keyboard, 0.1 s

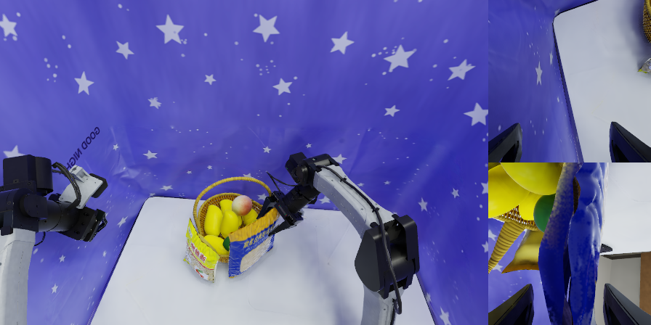R 64 643 384, -69 67 -28, 53 21 -82, 56. L -369 521 328, -3 86 51, 93 21 -29, 68. Camera 842, 0 71 70, 100 0 0

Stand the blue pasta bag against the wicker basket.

R> a1 r1 w2 z17
